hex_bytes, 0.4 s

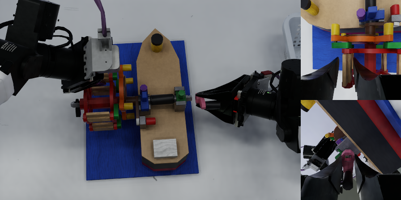R 120 755 304, -85 36 38, 4 76 -64, 21. L -92 707 334, 76 63 16, 6 18 -98, 24. Camera 860, 1 93 37, 100 -1 0

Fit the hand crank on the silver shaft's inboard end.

7F88028128017FB807FFF800800800800800800B82
